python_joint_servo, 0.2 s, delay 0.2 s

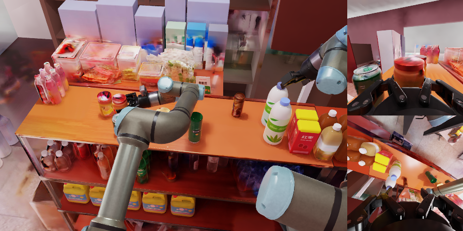R joints 46 -127 112 -94 -70 -40, 373 -352 415, 46 5 -89, -2 100 4, 88. L joints 60 -23 40 -45 -23 26, 814 280 81, 17 97 -17, 99 -17 -1, 72. Camera -331 309 1094, 69 -20 -70, -28 -96 0
right.servo_j([0.801, -2.212, 1.950, -1.649, -1.217, -0.705])
right.gripper.move(0.088)
left.servo_j([1.048, -0.393, 0.700, -0.787, -0.394, 0.457])
left.gripper.move(0.072)

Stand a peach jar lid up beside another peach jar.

left.servo_j([1.051, -0.396, 0.703, -0.790, -0.391, 0.461])
left.gripper.move(0.031)
